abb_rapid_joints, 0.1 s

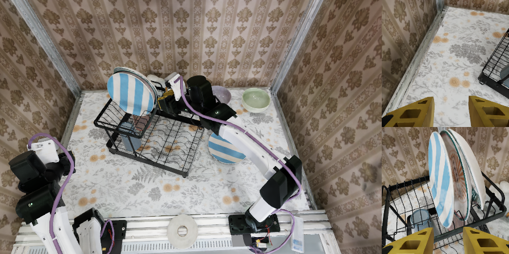R joints 38 93 93 -19 -15 0, 374 35 359, 56 76 -32, 78 -62 -10, 24. L joints 32 34 54 -54 12 8, 197 385 270, 80 25 -55, 30 -95 0, 30. Camera -136 -34 924, 56 -3 -83, -4 -100 1
T_ROB_R: MoveAbsJ [37.5,92.8,93.0,-18.7,-15.4,-0.1], vmax, fine, tool0;
T_ROB_R: g_MoveTo 24.1;
T_ROB_L: MoveAbsJ [32.1,33.5,54.2,-54.1,11.9,7.9], vmax, fine, tool0;
T_ROB_L: g_MoveTo 30.0;

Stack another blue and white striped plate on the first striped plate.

T_ROB_R: MoveAbsJ [38.5,96.0,93.8,-15.2,-13.6,0.3], vmax, fine, tool0;
T_ROB_R: g_MoveTo 24.0;
T_ROB_L: g_MoveTo 29.8;
